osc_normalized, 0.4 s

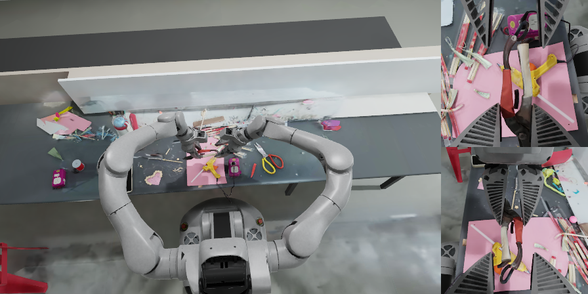R 542 -6 165, 11 59 -80, 99 -12 6, 56. L 554 92 128, 2 -21 -98, -99 13 -5, 42. Camera -81 0 1358, 47 -2 -88, -7 -100 -2

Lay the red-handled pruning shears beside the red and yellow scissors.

[0.005, 0.034, -0.043, 0.000, 0.000, 0.000, 0.07, 0.000, 0.000, 0.000, 0.000, 0.000, 0.000, 1.00]
